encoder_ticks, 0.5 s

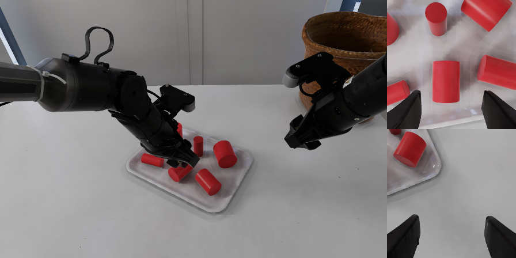R joints 12 85 -57 14 37 -37, 362 -207 162, 48 21 -85, 58 -81 12, 60. L joints -35 111 -76 -10 34 9, 376 31 83, 33 -28 -90, -65 -76 0, 56. Camera -3 -26 472, 77 4 -64, 3 -100 -2
2181,3019,1394,2208,2474,1626,60,1650,3308,1185,1938,2438,2156,56

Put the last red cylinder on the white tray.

2180,3019,1397,2206,2470,1628,61,1654,3167,1307,1963,2413,2126,72
